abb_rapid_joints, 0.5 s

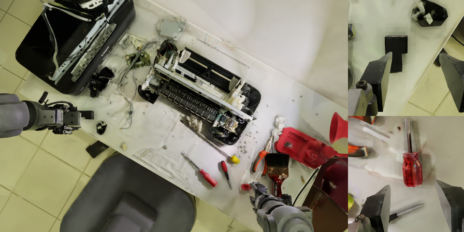R joints -63 61 17 100 116 -19 87, 339 -278 72, 3 -1 -100, -80 -60 -2, 46. L joints 34 3 54 -117 -38 26 11, 189 376 119, 10 -15 -98, -82 -57 0, 45. Camera 360 93 928, 4 3 -100, 58 -81 1
T_ROB_R: MoveAbsJ [-63.2,60.5,17.1,100.0,115.7,-19.1,87.4], vmax, fine, tool0;
T_ROB_R: g_MoveTo 45.7;
T_ROB_L: MoveAbsJ [34.0,2.5,53.6,-116.7,-37.8,25.6,11.2], vmax, fine, tool0;
T_ROB_L: g_MoveTo 45.4;

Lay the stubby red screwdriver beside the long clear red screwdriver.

T_ROB_R: MoveAbsJ [-59.7,56.8,11.4,96.9,120.1,-14.0,85.9], vmax, fine, tool0;
T_ROB_R: g_MoveTo 45.3;
T_ROB_L: g_MoveTo 46.3;
